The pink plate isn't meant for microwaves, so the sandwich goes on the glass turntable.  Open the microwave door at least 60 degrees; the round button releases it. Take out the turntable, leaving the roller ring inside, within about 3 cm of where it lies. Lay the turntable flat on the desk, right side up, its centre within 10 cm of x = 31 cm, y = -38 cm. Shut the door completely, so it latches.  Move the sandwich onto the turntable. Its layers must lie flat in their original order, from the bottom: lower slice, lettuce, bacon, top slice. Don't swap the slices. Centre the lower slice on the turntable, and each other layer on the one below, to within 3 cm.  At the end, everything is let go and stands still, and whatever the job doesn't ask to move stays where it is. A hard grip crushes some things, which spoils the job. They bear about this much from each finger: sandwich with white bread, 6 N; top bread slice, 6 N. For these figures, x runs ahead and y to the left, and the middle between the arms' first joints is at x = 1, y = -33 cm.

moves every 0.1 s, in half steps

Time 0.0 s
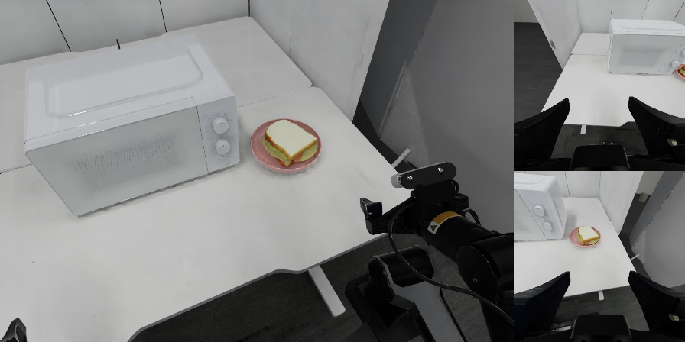C551 R564619337484558580596492525100 L414615271460550577588498547100

R477490519501490503500
R457480536501480503500
R439470553503472503500
R431468558504470506500
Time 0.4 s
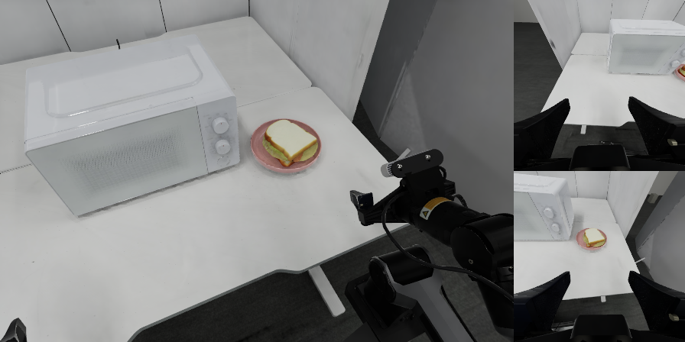C551 R558617342476559577594493535100 L414615271460550577588498547100

R428466559506472507500
R426466558507474509500
R448470542506482507500
R450474542506484507500
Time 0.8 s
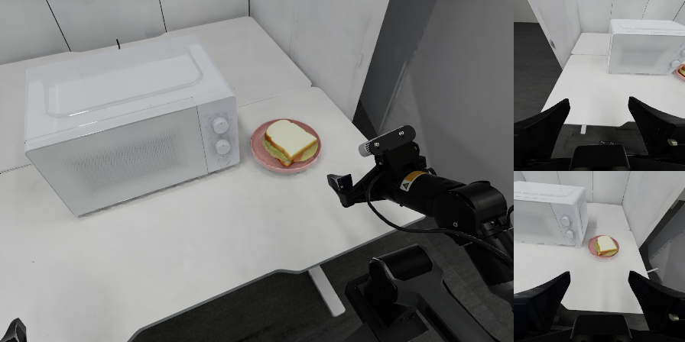C551 R548614350464557573588496547100 L414615271460550577588498547100

R442476547505484509500
R429476557505480509500
R448478542506486507500
R448480543507490509500
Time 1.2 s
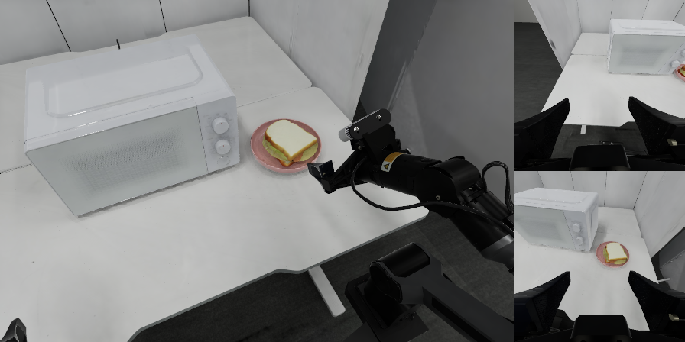C551 R538613357454556569583499556100 L414615271460550577588498547100

R445486549505492509500
R433488559505490509500
R453488546506492507500
R451494545506494507500
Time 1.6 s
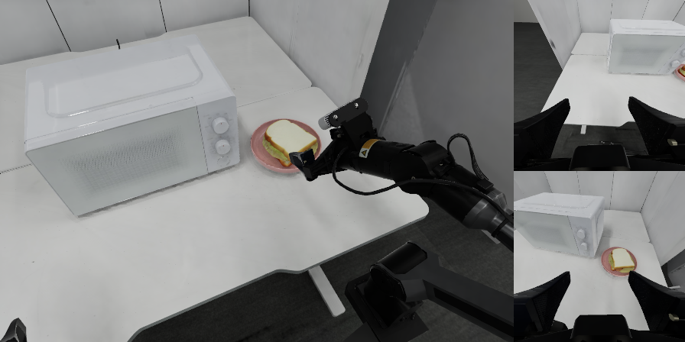C551 R530614364449554567580501561100 L414615271460550577588498547100

R445500549506494507500
R433504559505494509500
R432512561506494507500
R433518559508496506500
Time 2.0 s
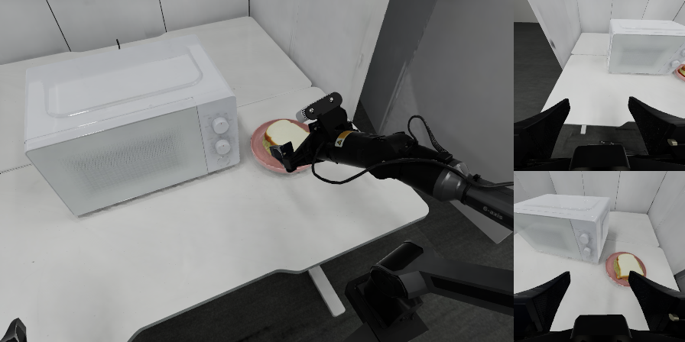C551 R520617372445553564577502564100 L414615271460550577588498547100

R435522558508498506500
R438530557508500501500
R441536554509502499500
R444540553510504497500
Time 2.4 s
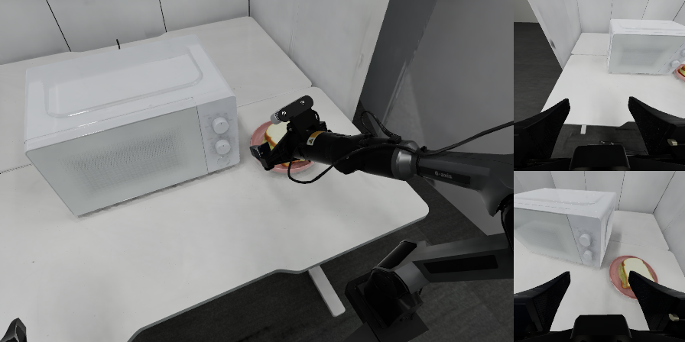C551 R510626379445553564576501565100 L414615271460550577588498547100

R448548548510506496500
R455554546512508492500
R458558543512508492500
R465562538513508488500
